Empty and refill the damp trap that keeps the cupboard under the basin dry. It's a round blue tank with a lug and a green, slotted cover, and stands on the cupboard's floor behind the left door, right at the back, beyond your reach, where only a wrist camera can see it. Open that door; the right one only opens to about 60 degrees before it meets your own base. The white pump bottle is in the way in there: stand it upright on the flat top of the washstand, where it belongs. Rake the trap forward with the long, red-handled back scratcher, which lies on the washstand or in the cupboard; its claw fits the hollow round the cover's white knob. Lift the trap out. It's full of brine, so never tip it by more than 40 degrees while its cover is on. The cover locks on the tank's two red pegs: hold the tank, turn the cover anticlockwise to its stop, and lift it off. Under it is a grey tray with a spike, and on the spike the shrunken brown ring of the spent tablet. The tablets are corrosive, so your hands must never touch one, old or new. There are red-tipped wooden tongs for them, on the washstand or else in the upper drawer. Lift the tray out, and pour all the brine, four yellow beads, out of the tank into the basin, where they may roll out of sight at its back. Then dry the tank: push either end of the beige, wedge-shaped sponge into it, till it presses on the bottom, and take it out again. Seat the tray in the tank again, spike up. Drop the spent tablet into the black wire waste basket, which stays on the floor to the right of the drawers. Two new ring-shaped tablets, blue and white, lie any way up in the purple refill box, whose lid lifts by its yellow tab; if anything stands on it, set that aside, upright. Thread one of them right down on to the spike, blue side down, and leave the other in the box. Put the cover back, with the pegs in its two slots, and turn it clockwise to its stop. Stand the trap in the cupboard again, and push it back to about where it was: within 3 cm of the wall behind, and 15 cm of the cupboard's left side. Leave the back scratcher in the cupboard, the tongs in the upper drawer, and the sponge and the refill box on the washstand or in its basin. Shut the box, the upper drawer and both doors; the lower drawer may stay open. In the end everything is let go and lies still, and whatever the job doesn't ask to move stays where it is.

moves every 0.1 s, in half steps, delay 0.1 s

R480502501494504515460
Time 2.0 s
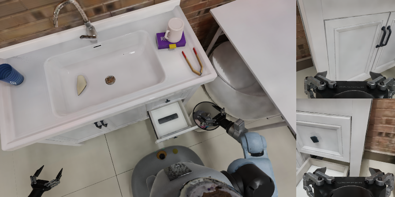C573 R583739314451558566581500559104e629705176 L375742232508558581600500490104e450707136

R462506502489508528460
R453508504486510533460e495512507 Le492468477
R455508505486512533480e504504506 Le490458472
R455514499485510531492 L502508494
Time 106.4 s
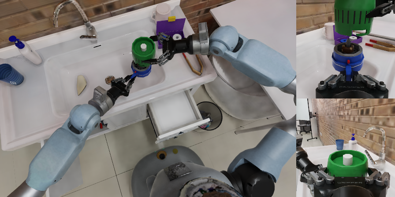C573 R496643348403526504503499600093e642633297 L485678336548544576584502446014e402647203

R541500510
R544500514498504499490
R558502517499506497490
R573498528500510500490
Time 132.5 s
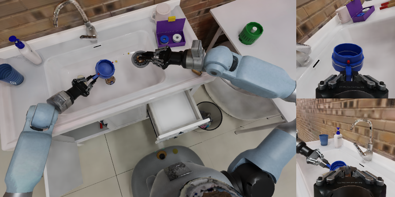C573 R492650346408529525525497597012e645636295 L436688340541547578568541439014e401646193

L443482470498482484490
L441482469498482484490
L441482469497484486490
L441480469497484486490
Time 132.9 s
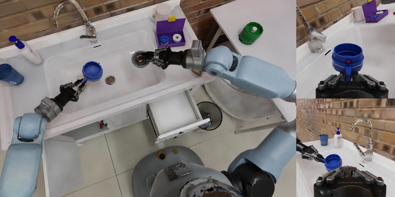C573 R492650346408529525525497597012e645636295 L424686333536545582580531448014e402648183

L437480470498480484490
L436482472497482486490
L439482471497482486490
L435478469498480484490
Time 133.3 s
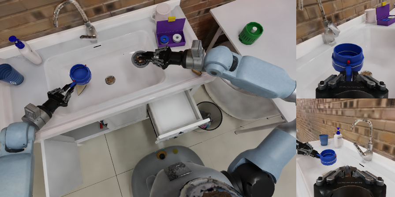C573 R492650346408529525525497597012e645636295 L412683327530544585589520458014e403650176

L436480472497482486490
L436482472496482488490
L432482470499482487490
L430484469499480487490
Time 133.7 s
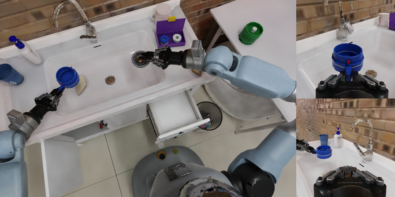C573 R492650346408529525525497597012e645636295 L400681320524544587595509470014e405652170

L431494468499482491490
L431496468500484496490
L427502468500484496490
L456498482502492496490
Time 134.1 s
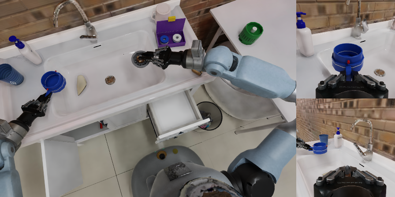C573 R492650346408529525525497597012e645636295 L387681314515544588598503482014e406654165

L456502480501492498490
L445510475502490501490
L429514467502486501490
L454512479500492500490
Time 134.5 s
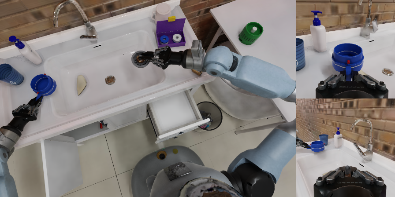C573 R492650346408529525525497597012e645636295 L377681309510543590599502488014e407655162

L454510479500492500490
L445512475500490500490
L429518467500486500490
L455512477500492500490
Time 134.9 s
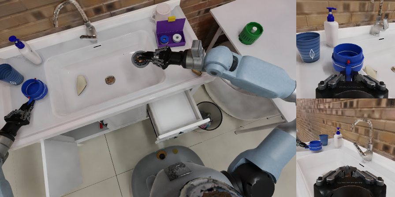C573 R492650346408529525525497597012e645636295 L367684305504544590600502495014e408655160

L466514484500494500490
L464516483502494501490
L471522486
L486522492
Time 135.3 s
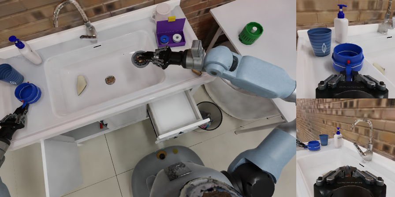C573 R492650346408529525525497597012e645636295 L360687301499543590600502500014e408656159

L498512499500500500522
L498504499500500500522
L498500499500500500518
L496500498500500500505
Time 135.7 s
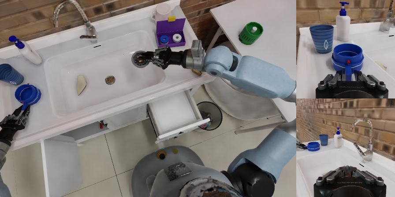C573 R492650346408529525525497597012e645636295 L359689301499543590600502500032e408656159

hold
hold
hold
L499468480
L500434463
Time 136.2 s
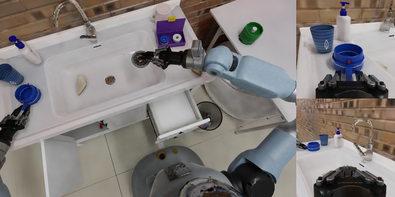C573 R492650346408529525525497597012e645636295 L359688300499544590600501500034e409656159

L497442475
L502476496
hold
hold
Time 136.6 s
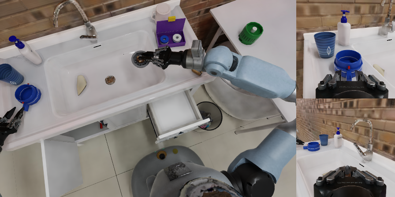C573 R492650346408529525525497597012e645636295 L358680296499543590600502501034e409657157

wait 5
L510470528493510501540
L520440556488522502540
L526428569492522503535
L522456557490514503515
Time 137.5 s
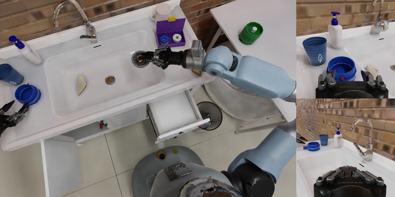C573 R492650346408529525525497597012e645636295 L363674304508549587599502489070e406653165

L525472549491512501505
L536486549493512501500
L540504544492510503500
L548514541490510503500
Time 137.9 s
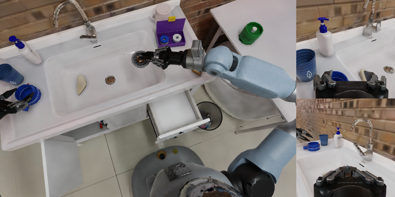C573 R492650346408529525525497597012e645636295 L370670314516554582598503480079e403648178

L551522540491508501500
L552528541493508501500
L553530539492508503500
L556530538490508503500e500472532
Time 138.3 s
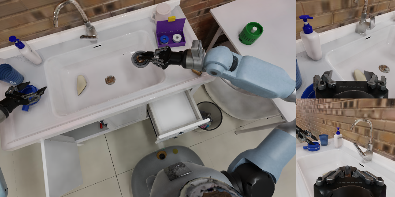C573 R492650346408529525525497597012e645636295 L380674323519559578597503474079e402645185

L558528539491508501500e501468535
L551526538492508503500
L548534535490502504500
L547544532486498503500
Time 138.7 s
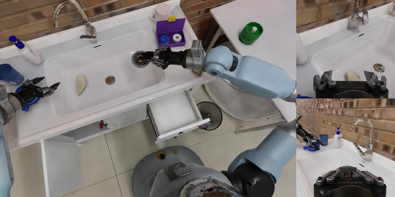C573 R492650346408529525525497597012e645636295 L391680331522565573595503470079e402641192

L549548529484498502500
L539556520481492503500e507466535
L533566514479486504500e517432537
L520552504483488506500
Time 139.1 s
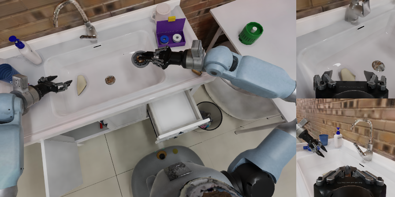C573 R492650346408529525525497597012e645636295 L399690337517573566597500475079e403636199

L510546497484486507500
L505546498483482504500
L510544497483486504500e525442538
L501524498492492503500
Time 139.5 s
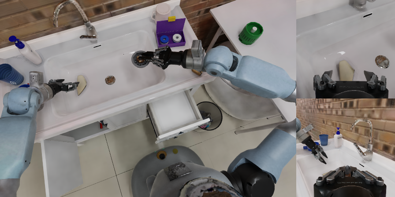C573 R492650346408529525525497597012e645636295 L403700337508581558599501485079e407625206

L499520497494494504500
L503522499493492501500e517472522
L506522500493494501500e521464528
L498516499494494504500
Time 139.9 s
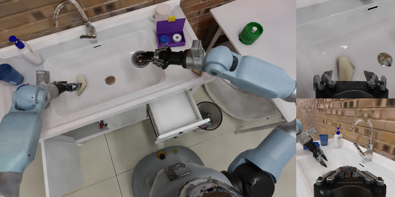C573 R492650346408529525525497597012e645636295 L404704337504584554600501491079e410619210

L498514499495494502500
L503514499496496500500
L503514499496496500500e524466525
L502512501496494500500e531456530
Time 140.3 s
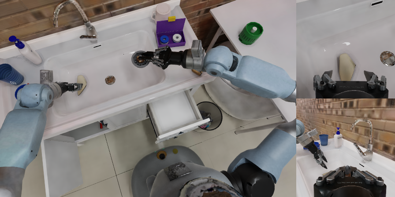C573 R492650346408529525525497597012e645636295 L404707337501586551600502494079e412616214

L494506500497496503500
L494506498
L496502500e509490506
Le509490506
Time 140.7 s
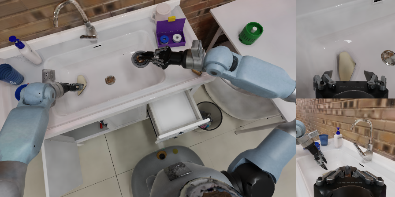C573 R492650346408529525525497597012e645636295 L404709337500587549600502496079e416611217

hold
L499496502
L499496502
hold
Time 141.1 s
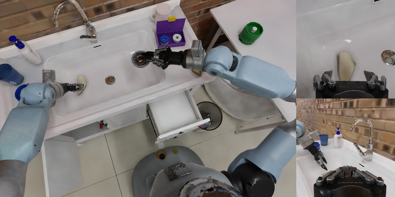C573 R492650346408529525525497597012e645636295 L404709337500587549600502496079e416610219

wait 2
L500526515
L501552530
L503552525e519504555
L499550528e524502557
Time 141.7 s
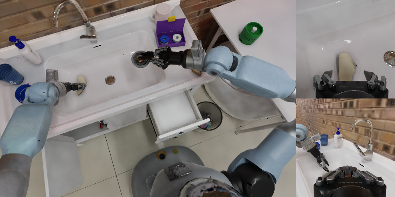C573 R492650346408529525525497597012e645636295 L405715340500587550600502496079e417612223

L495554528499498502500
L495546517
L498528510
L500514515e517498526
